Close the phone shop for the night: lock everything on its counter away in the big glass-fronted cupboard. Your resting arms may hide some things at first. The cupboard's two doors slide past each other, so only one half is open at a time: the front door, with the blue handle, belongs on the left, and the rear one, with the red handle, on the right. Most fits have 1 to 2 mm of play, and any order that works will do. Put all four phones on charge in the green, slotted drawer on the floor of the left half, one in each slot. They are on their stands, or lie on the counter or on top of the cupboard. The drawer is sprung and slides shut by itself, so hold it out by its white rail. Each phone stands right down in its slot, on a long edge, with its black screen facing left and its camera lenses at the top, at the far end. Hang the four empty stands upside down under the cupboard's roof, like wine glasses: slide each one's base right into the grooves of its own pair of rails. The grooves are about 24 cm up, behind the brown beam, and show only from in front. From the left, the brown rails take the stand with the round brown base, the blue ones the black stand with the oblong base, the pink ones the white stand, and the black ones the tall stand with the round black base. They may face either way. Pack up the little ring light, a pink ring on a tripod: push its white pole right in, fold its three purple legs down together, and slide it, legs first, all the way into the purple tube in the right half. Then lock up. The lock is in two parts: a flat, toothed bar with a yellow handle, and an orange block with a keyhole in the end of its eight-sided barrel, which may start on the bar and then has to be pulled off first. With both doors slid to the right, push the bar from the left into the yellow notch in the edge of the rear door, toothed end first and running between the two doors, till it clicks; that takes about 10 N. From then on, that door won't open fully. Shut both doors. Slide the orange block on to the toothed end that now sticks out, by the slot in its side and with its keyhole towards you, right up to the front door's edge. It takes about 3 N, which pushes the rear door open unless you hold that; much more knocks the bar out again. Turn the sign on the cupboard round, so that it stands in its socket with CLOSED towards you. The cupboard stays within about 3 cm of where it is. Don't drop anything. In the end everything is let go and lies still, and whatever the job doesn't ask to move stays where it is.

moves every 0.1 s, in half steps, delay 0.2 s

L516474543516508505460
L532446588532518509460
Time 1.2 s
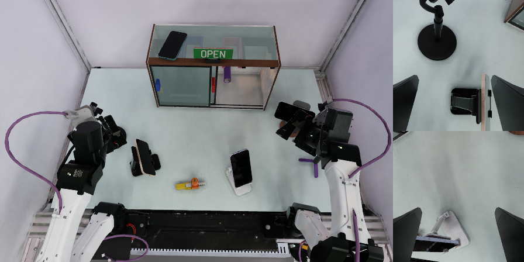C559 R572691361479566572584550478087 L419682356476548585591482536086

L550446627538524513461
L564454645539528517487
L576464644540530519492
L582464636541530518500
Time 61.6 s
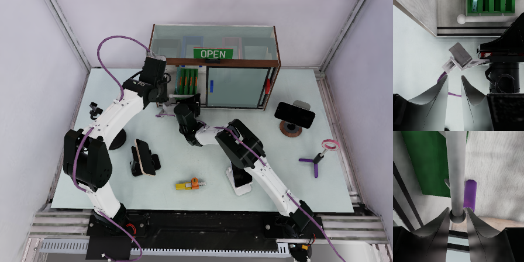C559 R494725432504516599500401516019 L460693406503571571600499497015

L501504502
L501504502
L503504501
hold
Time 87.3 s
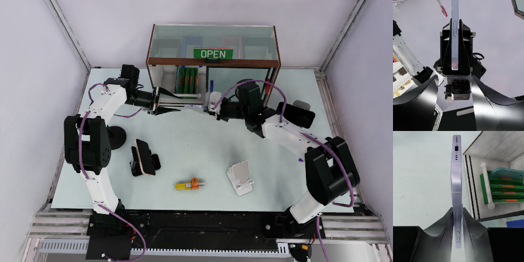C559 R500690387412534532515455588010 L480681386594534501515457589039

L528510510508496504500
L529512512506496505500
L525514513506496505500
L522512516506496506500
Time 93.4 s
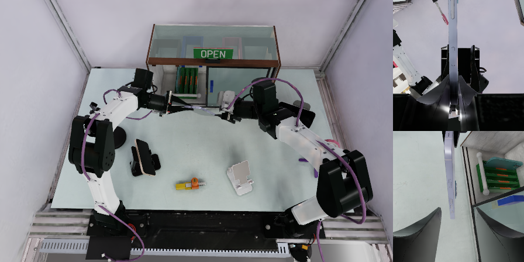C559 R512684385413535535516453587040 L489686386593537503515455588009

R514546605565544446500 L412436515557486555491
R494542621569548447500 L420448504553494563491
R488546628571552446500 L422466497549498570491
R485534614571552453500 L427486494545504576491
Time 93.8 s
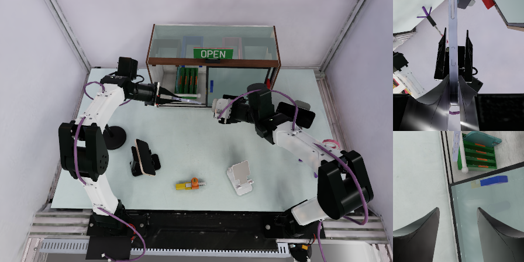C559 R515691392428542554516433573044 L478678391585550519518440578009

R482514602573552458500 L429500493545510582491
R479490586575554466500 L429508493543514585491
R476472577577556472500 L428514497544518587491
R469482556571554478500 L437518512548522588491
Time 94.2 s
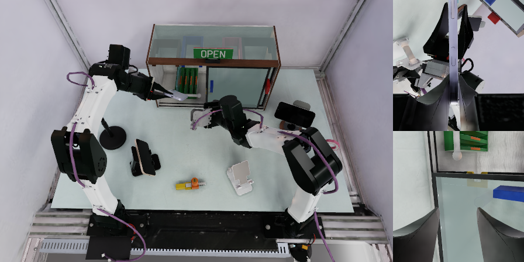C559 R509707404450544574504415553044 L470674392569566529537433564009

R468498539565554482500 L446522523552524586491
R469516529553546488500 L460530533552528586491
R472528524544540493500 L468540544552528586491
R488526542529530497500 L482538556556528585491
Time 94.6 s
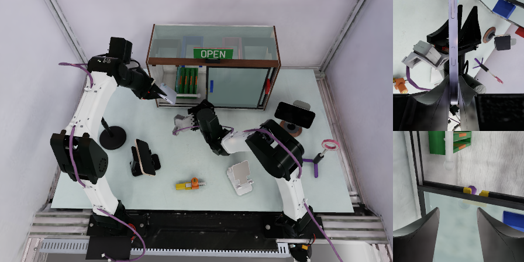C559 R499715411470529591496405529044 L465675392549579537564439546009

R500520561519524500500 L494536569559528582491
R508498567516520505500 L506538573561526580491
R515484567515518508500 L511544576558522578491
R522484543513516507500 L510542579557516576491
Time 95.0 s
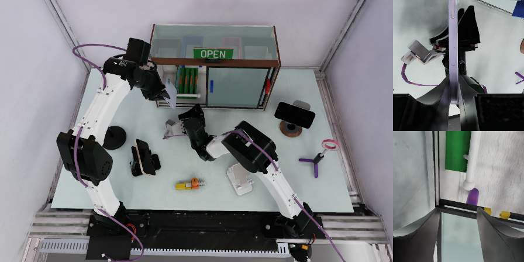C559 R493725416479522595492402521044 L469680395532583546587455520009

R520486523509512503500 L505532584559510574491
R515492508507510502500 L496528573549504564491
R512492505507508502500 L489524560541500556491
R511492503507508502500 L478510549532494542491
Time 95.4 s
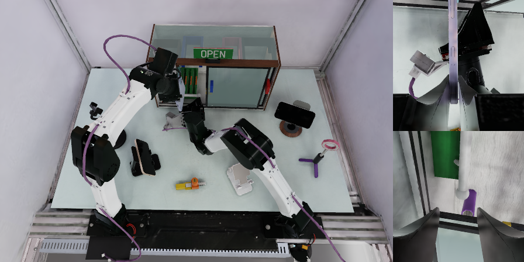C559 R494724422482518597496402518044 L477689399519580557598478498009

R511492503507508502500 L469498541527492531491
R509492503507508502500 L465488536522488524491
R508492504505506503500 L467484534521488521491
R503492503 L468484531521488519491
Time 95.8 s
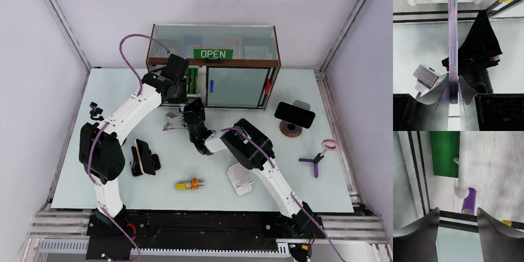C559 R495724422484518597496402517044 L479693402512577562599491492009

R501492502 L469486529518488517491
R501494502 L470488526517488515491
L472490519513488515491
L475494514511490513491
